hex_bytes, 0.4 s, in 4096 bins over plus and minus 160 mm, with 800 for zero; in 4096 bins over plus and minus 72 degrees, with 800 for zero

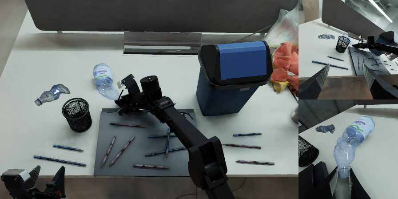R -91 835 574, -77 51 39, 57 26 78, 25. L -263 727 253, 25 18 95, 90 -40 -16, 88. Camera 856, 2 82 57, 100 -3 0

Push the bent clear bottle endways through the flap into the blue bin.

A4474F5267AC8128AFFFF800800800800800800000
